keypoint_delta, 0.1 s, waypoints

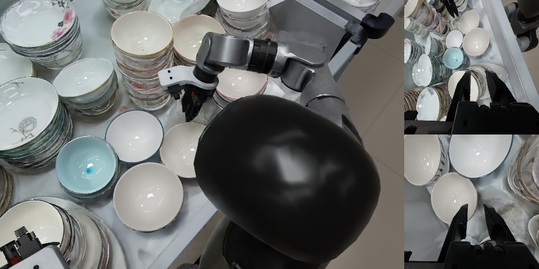R -34 661 355, -36 87 -34, -25 26 93, 27. L -200 502 41, 28 81 52, 51 33 -79, 25. Camera 759, 0 91 42, 100 0 0

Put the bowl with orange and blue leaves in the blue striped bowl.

R495501502503505506504502498 L497502498506500495500499502
